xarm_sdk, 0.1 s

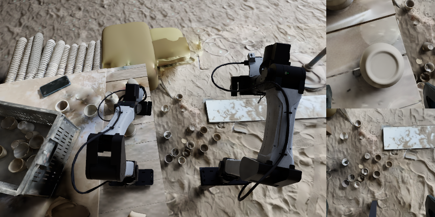R 274 -253 307, 47 0 -88, 0 -100 0, 98. L 329 180 71, 49 -5 -87, -11 -99 0, 94. Camera -115 50 892, 47 1 -88, -1 -100 -2
right.set_servo_cartesian([273.7, -252.6, 306.8, 179.8, -28.1, 0.2])
right.set_gripper_position(850)
left.set_servo_cartesian([328.8, 180.0, 70.7, -179.7, -29.7, -6.7])
left.set_gripper_position(810)

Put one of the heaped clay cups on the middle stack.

left.set_servo_cartesian([329.0, 176.7, 61.7, -179.6, -30.1, -6.1])
